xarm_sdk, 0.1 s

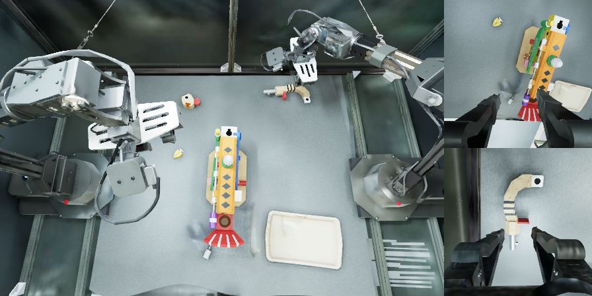R 336 -200 101, 1 6 -100, -99 -14 -2, 36. L 24 153 357, 0 -19 -98, 20 -96 18, 39. Camera -146 29 828, 32 1 -95, 1 -100 0
right.set_servo_cartesian([336.2, -199.6, 101.2, -179.0, 3.3, -81.7])
right.set_gripper_position(502)
left.set_servo_cartesian([23.7, 153.4, 356.9, 169.4, 2.1, 11.6])
left.set_gripper_position(553)

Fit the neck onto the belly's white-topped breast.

right.set_servo_cartesian([351.4, -210.3, 82.9, -178.9, 3.5, -81.1])
right.set_gripper_position(508)
left.set_servo_cartesian([21.0, 165.2, 351.8, 170.3, 3.8, 20.5])
left.set_gripper_position(560)
